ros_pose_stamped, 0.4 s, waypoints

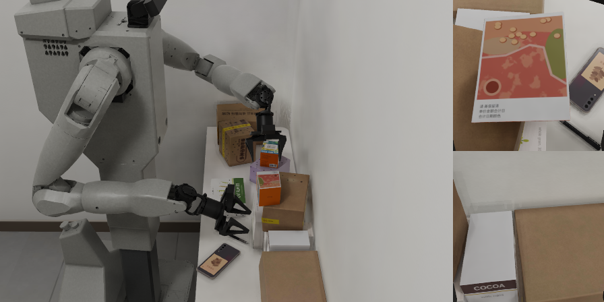R 443 -256 273, 93 -1 -36, -1 -100 -1, 89. L 495 -29 360, 9 -63 -77, -99 -15 1, 89. Camera 505 -1542 1421, -8 82 -56, 100 10 0
right_pose: {position: {x: 0.4431, y: -0.2558, z: 0.2733}, orientation: {x: 0.824, y: -0.007, z: 0.567, w: 0.001}}
right_gripper: {position: 0.0891}
left_pose: {position: {x: 0.4945, y: -0.0285, z: 0.3599}, orientation: {x: 0.715, y: -0.611, z: 0.255, w: 0.223}}
left_gripper: {position: 0.0887}

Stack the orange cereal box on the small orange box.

right_pose: {position: {x: 0.4431, y: -0.2560, z: 0.2733}, orientation: {x: 0.824, y: -0.007, z: 0.567, w: 0.002}}
left_pose: {position: {x: 0.4963, y: -0.0391, z: 0.3503}, orientation: {x: 0.714, y: -0.612, z: 0.259, w: 0.220}}
left_gripper: {position: 0.0900}
